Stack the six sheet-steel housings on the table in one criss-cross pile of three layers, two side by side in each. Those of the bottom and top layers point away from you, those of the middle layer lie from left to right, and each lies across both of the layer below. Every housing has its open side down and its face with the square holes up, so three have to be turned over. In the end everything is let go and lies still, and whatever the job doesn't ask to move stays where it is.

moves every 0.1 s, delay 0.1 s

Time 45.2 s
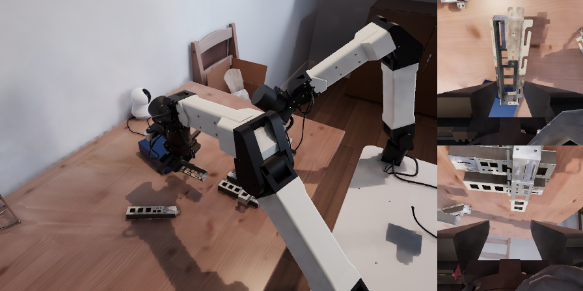C539 R522639392454567442584511446050 L474645401498596528443522421036

R492482509496497519500 L520485503508494479490
R492481509496497519500 L519485503507494479490
R493481509496498518500 L520485503507493479490
R493481508496498518500 L520484503508493479490
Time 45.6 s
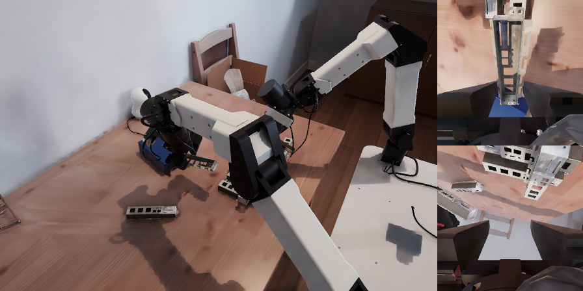C539 R520634395443553437581526448050 L481641402520591537458542420036

R493482509497498519500 L519483504508494479490
R494482509497497519500 L519480504508494480490
R494481510496497518500 L519480504508493480490
R494483509496498518500 L520480503508493480490
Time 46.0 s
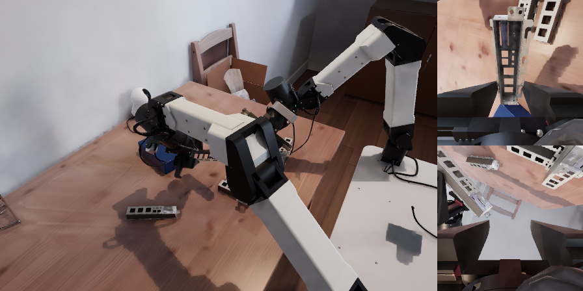C539 R518628399435536433575540448050 L488637403538579547478557421036

R495483509496498518500 L518476505510493480490
R495483509496498517500 L517475506510494480490
R495482510496498517500 L517476505510494480490
R495483510496499517500 L517476504510493480490
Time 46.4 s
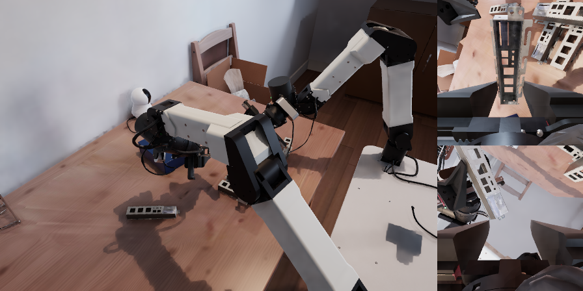C539 R516623402431517430567553448050 L495633405552563558502567426036

R496484510496499517500 L516475505510493481490
R496484510496499517500 L515475506510493481490
R497486509495498517500 L512477505510494481490
R497487508495499517500 L510478505511494481490
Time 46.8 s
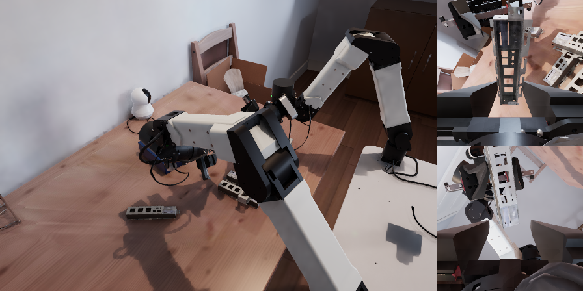C539 R514618405431499427555564446050 L501628406559543568526570433036

R499489506496499513500 L507481503509495485490
R499491505497500509500 L503482503507496489490
R499495504498501505500 L501485502505498494490
R499498503 L500487501504500497490
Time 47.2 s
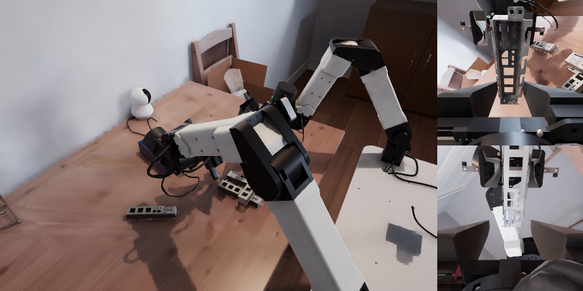C539 R514615406434485426546570445050 L503626407561527575542568441036

R498499503 L500489500503500499490
R498500503 L501489499
R498500503 L501490499
R498500503 L501489499
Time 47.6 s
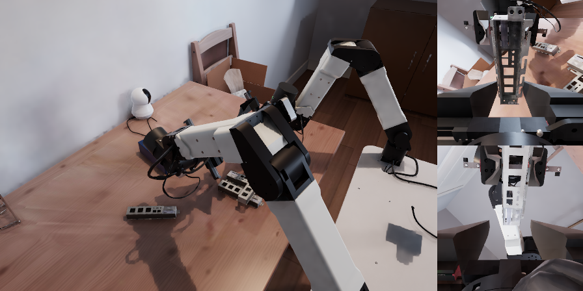C539 R514615406435484426545570445050 L503625407560526575544568442036

R498500503 L500492500
R498501502 L500496500
L500497500
L500498500
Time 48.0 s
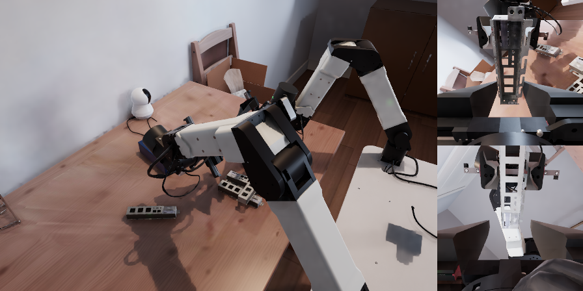C539 R514614407434484427545570444050 L503623407561524576544569443036

hold
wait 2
R492501494
R483502488
R482502485
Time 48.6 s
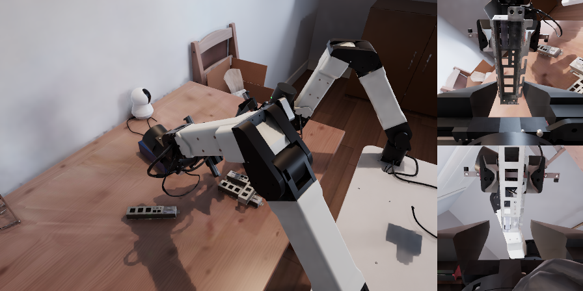C539 R511615406434484427545569444050 L503623407561524576544569443036

R485501487
R490500492
R493500495
R496500497501499500460
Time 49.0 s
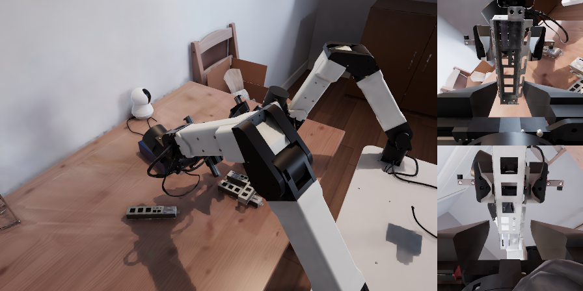C539 R506615402433484427545569443050 L503623407561524576544569443036

R499500498501499500460
R500500498501499500464
R501500498501500501472
R501500498501500501472
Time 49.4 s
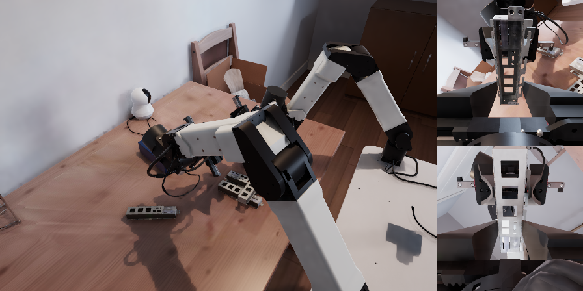C539 R505615401433484427546569444028 L503623407561524576544569443036

R501500499500500501472
L501500500500500500517
L500500500500500500517
L500500500500500500514
